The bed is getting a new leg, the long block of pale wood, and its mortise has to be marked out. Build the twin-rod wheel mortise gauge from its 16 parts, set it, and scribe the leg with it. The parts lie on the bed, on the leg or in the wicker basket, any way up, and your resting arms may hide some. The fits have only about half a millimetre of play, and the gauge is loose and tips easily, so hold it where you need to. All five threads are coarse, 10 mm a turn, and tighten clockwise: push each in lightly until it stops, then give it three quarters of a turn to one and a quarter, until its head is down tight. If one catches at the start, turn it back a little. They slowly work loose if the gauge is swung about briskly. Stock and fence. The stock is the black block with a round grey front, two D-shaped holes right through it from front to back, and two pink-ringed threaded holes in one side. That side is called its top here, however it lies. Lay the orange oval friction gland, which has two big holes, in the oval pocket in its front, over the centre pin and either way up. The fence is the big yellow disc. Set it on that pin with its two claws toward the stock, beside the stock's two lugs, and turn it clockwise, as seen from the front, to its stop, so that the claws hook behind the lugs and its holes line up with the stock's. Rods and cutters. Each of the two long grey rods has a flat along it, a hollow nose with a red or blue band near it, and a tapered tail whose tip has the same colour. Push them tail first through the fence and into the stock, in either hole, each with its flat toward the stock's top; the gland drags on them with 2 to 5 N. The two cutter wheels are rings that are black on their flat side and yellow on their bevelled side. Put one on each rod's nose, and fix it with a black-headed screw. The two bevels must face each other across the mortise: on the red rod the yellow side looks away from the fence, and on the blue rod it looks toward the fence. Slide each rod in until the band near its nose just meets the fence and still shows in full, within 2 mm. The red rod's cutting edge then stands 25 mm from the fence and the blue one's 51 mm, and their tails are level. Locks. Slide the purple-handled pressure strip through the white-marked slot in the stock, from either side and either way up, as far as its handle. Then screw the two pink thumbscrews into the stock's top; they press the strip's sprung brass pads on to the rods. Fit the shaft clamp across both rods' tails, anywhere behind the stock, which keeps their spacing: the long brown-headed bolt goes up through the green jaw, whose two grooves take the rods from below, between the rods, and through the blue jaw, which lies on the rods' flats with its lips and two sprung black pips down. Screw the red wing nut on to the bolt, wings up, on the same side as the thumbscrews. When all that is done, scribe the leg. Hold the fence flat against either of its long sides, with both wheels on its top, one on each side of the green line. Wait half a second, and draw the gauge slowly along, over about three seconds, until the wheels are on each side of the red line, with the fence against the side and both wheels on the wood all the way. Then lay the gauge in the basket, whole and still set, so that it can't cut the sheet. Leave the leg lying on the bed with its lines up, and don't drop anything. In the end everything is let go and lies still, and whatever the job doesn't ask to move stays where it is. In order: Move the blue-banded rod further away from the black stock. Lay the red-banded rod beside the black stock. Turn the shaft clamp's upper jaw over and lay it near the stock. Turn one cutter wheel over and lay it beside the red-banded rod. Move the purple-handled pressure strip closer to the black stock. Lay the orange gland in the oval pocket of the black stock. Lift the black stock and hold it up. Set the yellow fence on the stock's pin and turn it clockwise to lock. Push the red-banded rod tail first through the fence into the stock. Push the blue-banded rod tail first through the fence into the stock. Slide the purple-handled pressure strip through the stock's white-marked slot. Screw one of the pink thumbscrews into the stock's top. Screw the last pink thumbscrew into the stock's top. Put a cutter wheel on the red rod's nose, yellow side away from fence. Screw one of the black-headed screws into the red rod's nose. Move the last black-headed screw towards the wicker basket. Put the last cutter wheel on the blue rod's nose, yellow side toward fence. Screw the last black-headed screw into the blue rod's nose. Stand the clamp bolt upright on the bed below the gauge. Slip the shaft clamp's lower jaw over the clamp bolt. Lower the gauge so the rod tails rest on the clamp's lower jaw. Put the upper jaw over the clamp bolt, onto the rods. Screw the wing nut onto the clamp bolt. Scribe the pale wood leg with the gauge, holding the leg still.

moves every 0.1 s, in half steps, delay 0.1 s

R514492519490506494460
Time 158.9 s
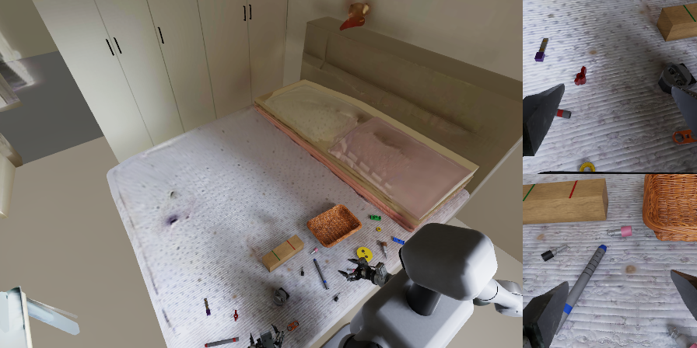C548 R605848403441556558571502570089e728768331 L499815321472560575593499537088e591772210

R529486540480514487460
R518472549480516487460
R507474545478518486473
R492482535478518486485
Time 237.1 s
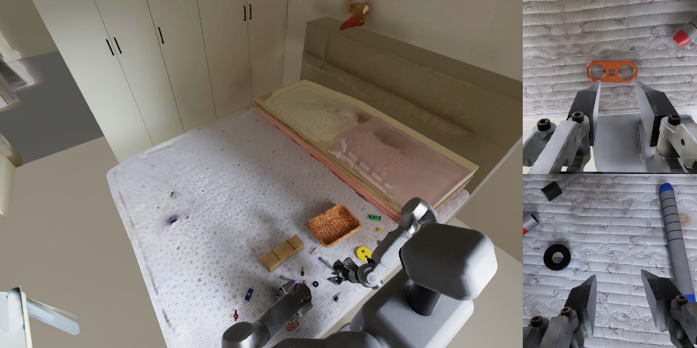C548 R591867395464587534569500572041e677753420 L537860340500600500586500551031e482740285

L502512494
L501514491
L500512493
L500512493
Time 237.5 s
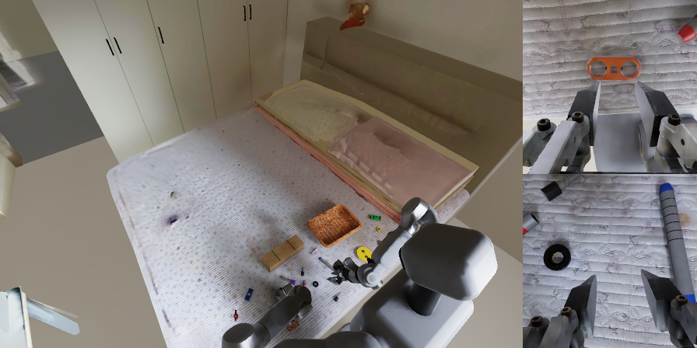C548 R591867395464587534569500572041e677753420 L538862339500600500586500550031e482741284

L500512493
L500510493
L499506497
hold
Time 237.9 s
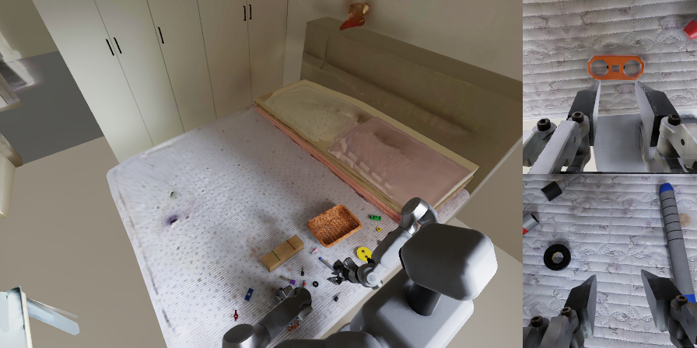C548 R591867395464587534569500572041e677753420 L538864338500600500586500550031e482742284

Le501508491
Le501508491
hold
hold
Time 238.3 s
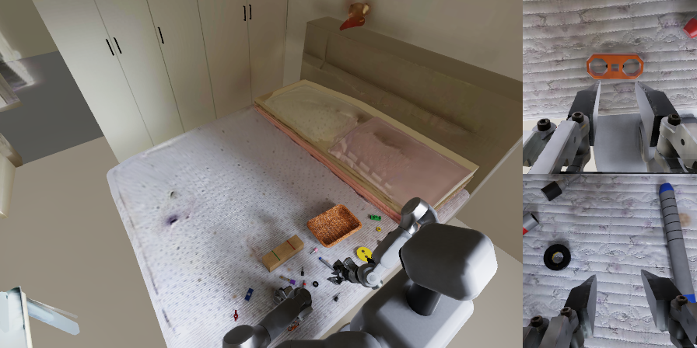C548 R591867395464587534569500572041e677753420 L538865338500600500586500550031e483743283

hold
L497518501
L499536502
L503528499
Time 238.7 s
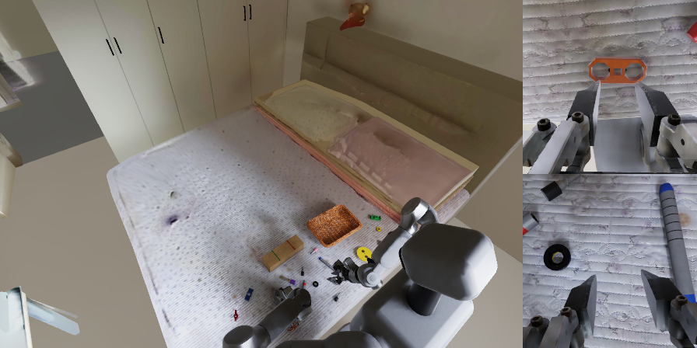C548 R591867395464587534569500572041e677753420 L537867338500600500586500551031e483744283

L502524497
L503526499
L502528497
L502522497
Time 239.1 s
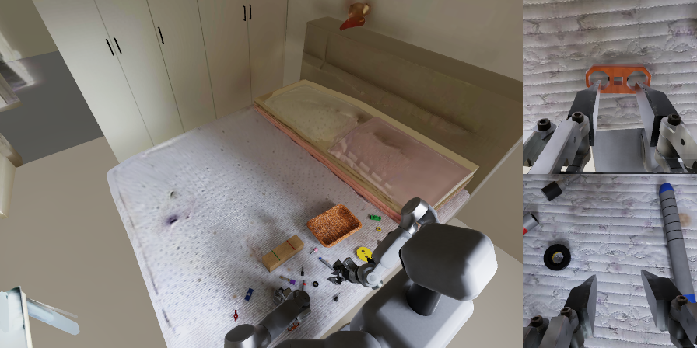C548 R591867395464587534569500572041e677753420 L537872339500600500586500551031e484746285

L504518498
L504516498
L504514498
L504514498
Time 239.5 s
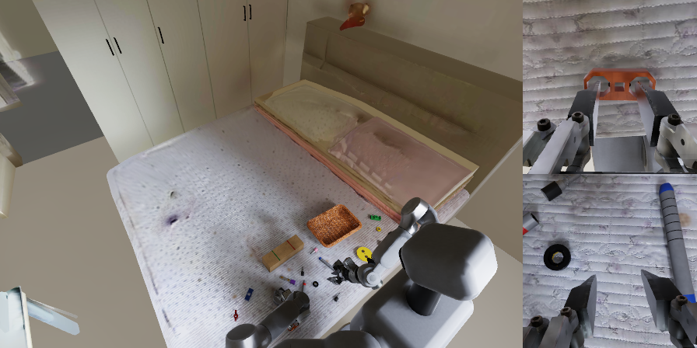C548 R591867395464587534569500572041e677753420 L537875338500600500586500551031e484748286

L506514499
L504512498e504516498
L504508498498502499469e503512495
L503502499498500499469
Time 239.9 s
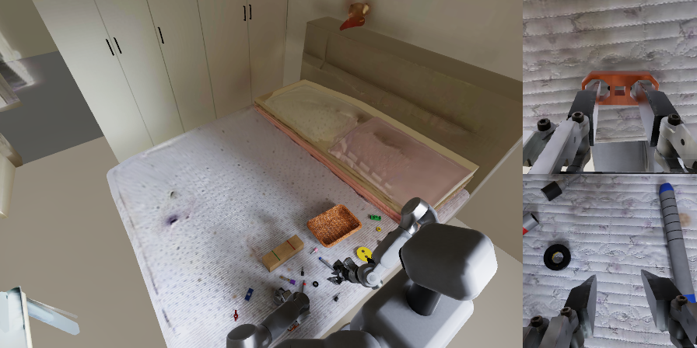C548 R591867395464587534569500572041e677753420 L537877338500600500586500550026e485750286

L501502498500500500480
L500502500500500500483
L501502498500500500483
L501502498500500500483
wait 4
L501482498
L501464498
